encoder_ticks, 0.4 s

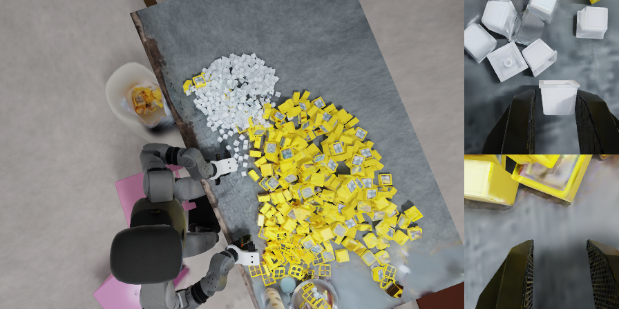R joints -16 -30 24 -25 87 43 -55, 258 -65 53, 58 27 -77, 7 -96 -29, 25. L joints 16 29 12 -44 -84 64 57, 184 195 45, 54 7 -84, 22 -97 6, 17. Camera 197 158 1062, 0 9 -100, 100 1 0
1872,1703,2324,1762,3034,2539,1422,25,2225,2377,2181,1547,1093,2781,2701,17

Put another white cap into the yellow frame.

1673,1786,2354,2130,3140,2639,1815,24,2160,2577,2042,1632,1424,2671,2098,3
